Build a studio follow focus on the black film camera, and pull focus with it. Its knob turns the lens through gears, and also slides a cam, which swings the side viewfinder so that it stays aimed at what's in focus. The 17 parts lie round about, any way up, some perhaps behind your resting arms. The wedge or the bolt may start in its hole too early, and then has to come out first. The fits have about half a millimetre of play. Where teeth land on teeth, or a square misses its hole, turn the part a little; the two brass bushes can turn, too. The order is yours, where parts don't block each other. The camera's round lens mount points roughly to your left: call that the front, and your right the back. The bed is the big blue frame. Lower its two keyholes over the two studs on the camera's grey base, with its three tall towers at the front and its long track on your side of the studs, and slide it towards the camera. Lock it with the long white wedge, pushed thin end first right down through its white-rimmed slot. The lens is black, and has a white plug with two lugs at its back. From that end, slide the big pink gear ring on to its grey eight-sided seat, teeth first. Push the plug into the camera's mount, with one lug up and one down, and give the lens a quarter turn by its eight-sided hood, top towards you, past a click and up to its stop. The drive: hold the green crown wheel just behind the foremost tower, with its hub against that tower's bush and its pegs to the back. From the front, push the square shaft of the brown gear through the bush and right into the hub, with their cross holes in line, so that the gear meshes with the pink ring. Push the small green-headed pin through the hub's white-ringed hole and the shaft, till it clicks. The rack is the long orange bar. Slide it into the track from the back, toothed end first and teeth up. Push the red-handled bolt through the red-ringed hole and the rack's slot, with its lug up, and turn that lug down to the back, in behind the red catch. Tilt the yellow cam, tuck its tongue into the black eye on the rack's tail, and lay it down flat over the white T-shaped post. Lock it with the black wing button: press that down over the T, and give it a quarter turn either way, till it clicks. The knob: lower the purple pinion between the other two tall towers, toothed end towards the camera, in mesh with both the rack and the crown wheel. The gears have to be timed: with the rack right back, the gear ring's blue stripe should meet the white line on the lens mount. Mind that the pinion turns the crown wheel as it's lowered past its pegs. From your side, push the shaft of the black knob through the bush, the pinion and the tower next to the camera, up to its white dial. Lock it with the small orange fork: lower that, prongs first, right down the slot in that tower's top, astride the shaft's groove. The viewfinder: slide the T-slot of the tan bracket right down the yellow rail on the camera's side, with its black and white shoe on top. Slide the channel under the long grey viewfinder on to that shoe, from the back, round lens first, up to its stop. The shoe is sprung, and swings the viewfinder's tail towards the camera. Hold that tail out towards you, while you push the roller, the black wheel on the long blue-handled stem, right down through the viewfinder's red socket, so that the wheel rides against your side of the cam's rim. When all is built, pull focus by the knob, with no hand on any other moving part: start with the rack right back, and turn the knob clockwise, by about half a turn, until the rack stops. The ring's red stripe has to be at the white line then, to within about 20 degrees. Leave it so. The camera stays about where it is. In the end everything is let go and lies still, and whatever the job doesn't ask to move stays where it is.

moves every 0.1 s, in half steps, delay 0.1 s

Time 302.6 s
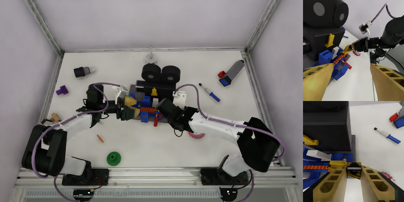C561 R530720363509574566599501486025 L487709356596523516527446420080

R502516499499500498490
R503514498
R502516496
R502516496
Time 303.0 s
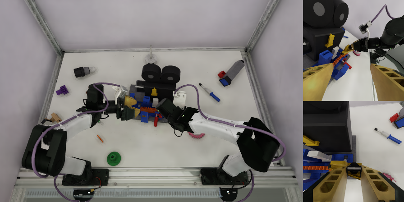C561 R530720363508574567599502486025 L487709356596523516527446420080

R502516496
R502516496
R502516496
R501514494
R499512496
R499512496
